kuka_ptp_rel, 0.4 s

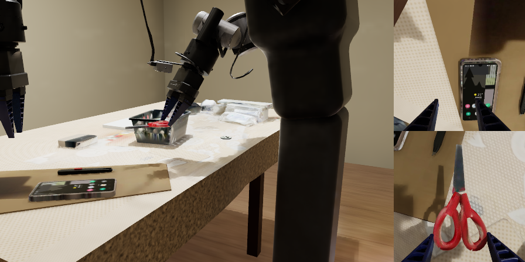R joints -72 -32 73 -120 -41 72 -39, 310 94 111, 33 47 -82, 81 -58 0, 58. L joints -53 79 -40 -65 87 90 52, 390 480 151, 1 0 -100, 62 -79 0, 42. Camera -216 866 294, 47 -85 -22, -87 -49 0

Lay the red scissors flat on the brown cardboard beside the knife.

R: PTP_REL {A1 0.16, A2 9.96, A3 6.68, A4 15.99, A5 -1.76, A6 -12.93, A7 -15.06}
R: GRIP(42.6)
L: GRIP(43.1)
